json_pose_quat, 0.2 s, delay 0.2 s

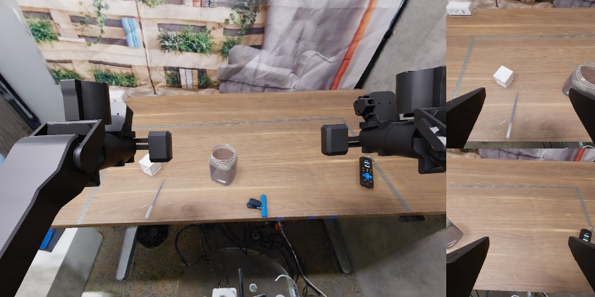R 351 -242 290, 76 1 -64, 2 -100 1, 86. L 357 247 286, 76 0 -65, -2 -100 -1, 86. Camera 5 58 626, 70 -2 -72, -5 -100 -2
{"right": {"position": [0.351, -0.242, 0.290], "rotation": [0.001, -0.907, -0.012, -0.422], "gripper": 0.086}, "left": {"position": [0.357, 0.247, 0.286], "rotation": [0.003, -0.909, 0.011, -0.416], "gripper": 0.086}}

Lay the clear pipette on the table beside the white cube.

{"left": {"position": [0.370, 0.252, 0.257], "rotation": [0.013, -0.932, 0.023, -0.361]}}
